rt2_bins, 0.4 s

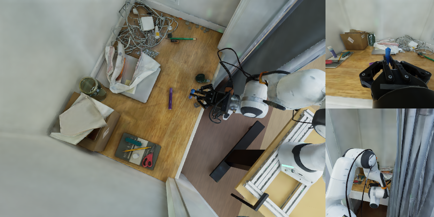R 576 116 106, 89 44 -14, 44 -90 -3, 17. Camera 498 421 1102, 13 -14 -98, -73 -68 0

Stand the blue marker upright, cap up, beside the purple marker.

0 128 127 117 128 128 128 254
